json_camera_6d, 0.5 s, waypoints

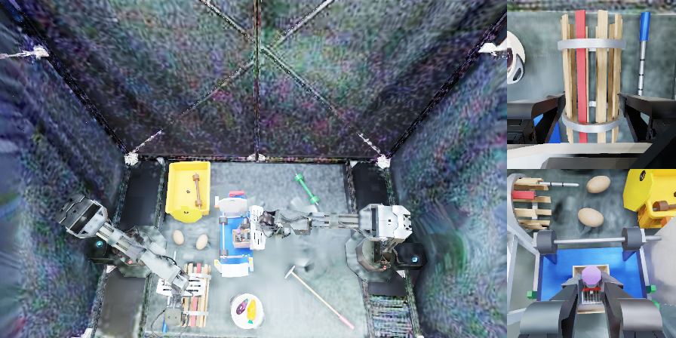R -51 236 1087, -59 36 72, -1 -90 44, 16. L -221 421 1006, 2 58 81, -100 -2 4, 61. Camera 1236, -1 -45 -89
{"right": {"position": [-0.051, 0.236, 1.087], "rotation": [-0.807, -0.251, -0.535, -0.013, -0.898, 0.440], "gripper": 0.016}, "left": {"position": [-0.221, 0.421, 1.006], "rotation": [-0.036, 0.812, -0.583, -0.999, -0.015, 0.040], "gripper": 0.061}}

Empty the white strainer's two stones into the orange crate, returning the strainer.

{"right": {"position": [-0.051, 0.239, 1.091], "rotation": [-0.812, -0.250, -0.527, -0.011, -0.897, 0.442], "gripper": 0.000}, "left": {"position": [-0.221, 0.421, 1.006], "rotation": [-0.034, 0.812, -0.583, -0.999, -0.014, 0.039], "gripper": 0.062}}
